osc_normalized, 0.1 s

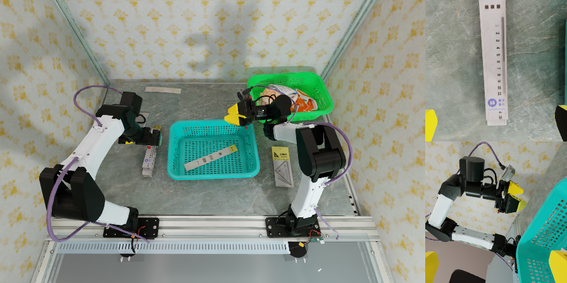R 356 -63 233, -11 99 4, 35 8 -93, 93. L 299 269 140, 21 -1 -98, -6 -100 0, 92. Camera -112 3 855, 50 -1 -87, 0 -100 0

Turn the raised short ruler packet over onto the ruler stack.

[0.000, 0.000, 0.000, 0.000, 0.000, 0.000, -0.99, 0.002, 0.001, -0.002, 0.000, 0.000, 0.000, -0.99]
